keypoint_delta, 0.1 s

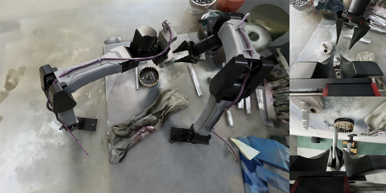R 144 492 316, -72 69 -5, 16 10 -98, 48. L 88 485 319, 79 45 41, 47 -1 -88, 20. Camera 654, -4 98 21, 100 4 0

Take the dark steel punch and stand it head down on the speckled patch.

R533484470501494519510516516 L495507504490502517508502483
